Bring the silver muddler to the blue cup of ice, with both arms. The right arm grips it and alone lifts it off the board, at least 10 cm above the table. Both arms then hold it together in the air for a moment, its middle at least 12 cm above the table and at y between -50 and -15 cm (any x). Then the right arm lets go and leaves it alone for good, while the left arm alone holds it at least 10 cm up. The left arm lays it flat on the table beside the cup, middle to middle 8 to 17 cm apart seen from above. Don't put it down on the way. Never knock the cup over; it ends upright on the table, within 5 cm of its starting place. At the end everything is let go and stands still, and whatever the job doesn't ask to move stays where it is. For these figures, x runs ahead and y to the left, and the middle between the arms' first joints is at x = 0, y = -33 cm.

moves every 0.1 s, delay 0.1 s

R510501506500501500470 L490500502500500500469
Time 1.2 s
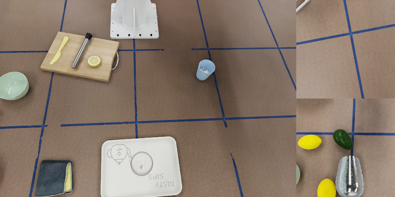C565 R292644339514599497401514494087 L707643362500600498401500512088

R520501511500501501470 L481499503500500500469
R543503523500503501470 L459499507499505501469
R561504534501504502490 L442498509498511502490
R578505543501505502482 L425498512497518503482
R588505550501505503500 L415497514496523504500
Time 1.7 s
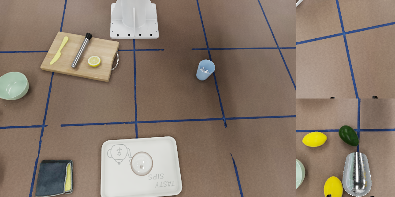C565 R301645344514599497401513496059 L699643363499600498401500515058

R595505554501506503500 L408497515495526505500
R598505556501506503500 L405496516495528506500
R600505556501506503500 L404496517495529506500
R601505557501506502500 L403496517495529506500
R601505557501506502500 L403496517495529506500
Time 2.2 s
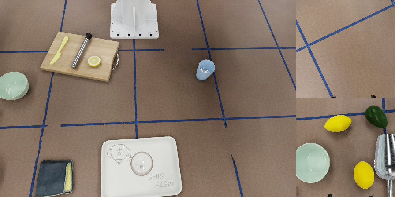C565 R329647360510599498401510502057 L672642367493600494409496541056

R601505557500507502500 L402496517495529506500
R601504557500507502500 L402496517495529506500
R601504557500507502500 L402496517495530506500
R601504557501507502500 L403496517495530506500
R601505558501506502500 L403496517495530506500
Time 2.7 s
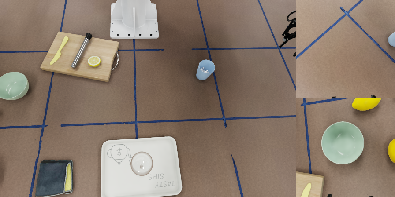C565 R359650377507600498401507509057 L642641371485599492426494567056

R601505558501506502500 L403496517494530506500
R601505558501506503500 L402496517494530506500
R602505558501507502500 L402496517494529506500
R601505558501507502500 L402495517495529506500
R601505558501507502500 L402495517495529506500
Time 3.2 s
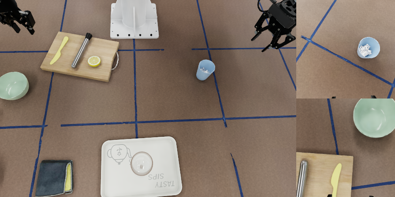C565 R389652394503600499401503516057 L613640376477597493450495586056

R601505558501507502500 L402495518495530506500
R598504557501506502500 L405496517495529506500
R595504556501506502500 L408496517495528506500
R582503548501504502500 L421496515495524505500
R570502541500503501500 L433497513496520504500
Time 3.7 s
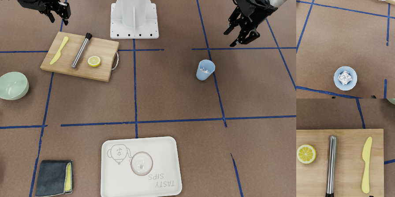C565 R418654411501600500403501522057 L585639380469595496478497598056

R551500530 L451497509497515503500
R535501521 L466498506498510502500
R521501513 L479498504499506501500
R512500507 L488499502499504501500
R506500504 L494499502
